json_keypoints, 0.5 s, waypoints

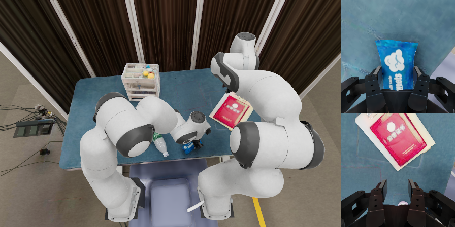R 469 -329 302, 0 0 -100, -97 -23 0, 36. L 254 -150 39, 0 0 -100, -80 -59 0, 50. Camera -164 -34 1118, 51 1 -86, -2 -100 -2
{"right": {"points": [469.0, -329.5, 421.8, 496.5, -322.7, 301.9, 442.4, -335.8, 301.7]}, "left": {"points": [254.6, -149.6, 159.4, 226.2, -170.8, 39.5, 282.5, -129.2, 39.2]}}

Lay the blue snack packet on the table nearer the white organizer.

{"right": {"points": [468.9, -329.4, 421.9, 496.4, -322.6, 302.0, 442.0, -335.6, 301.8]}, "left": {"points": [342.5, -135.7, 198.3, 306.9, -135.1, 78.4, 376.9, -135.0, 78.1]}}
